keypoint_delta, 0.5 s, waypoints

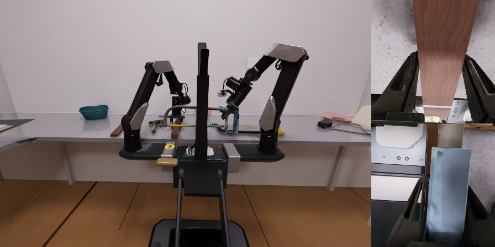R 203 245 878, -56 83 -1, 1 1 100, 25. L -58 359 1021, -1 100 -9, 100 1 -4, 42. Camera 389, 0 31 95, 100 0 0

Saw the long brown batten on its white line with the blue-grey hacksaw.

R499507499503501524502501475 L543501458461500504544501501
